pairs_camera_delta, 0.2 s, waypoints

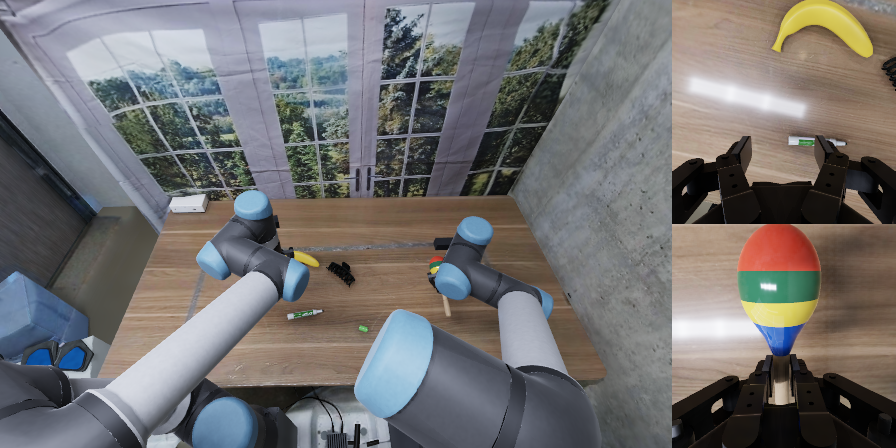R 329 196 932, 1 63 77, 100 -3 1, 14. L -180 141 881, 0 64 77, 96 -20 17, 57. Camera 956, -1 -63 -78

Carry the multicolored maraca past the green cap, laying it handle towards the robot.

R: position x=+77 y=+7 z=+9 rotation rx=-0.1 ry=-1.0 rz=-1.2 grip=-14 | L: position x=+52 y=-10 z=+45 rotation rx=+0.0 ry=-7.2 rz=-9.7 grip=+1
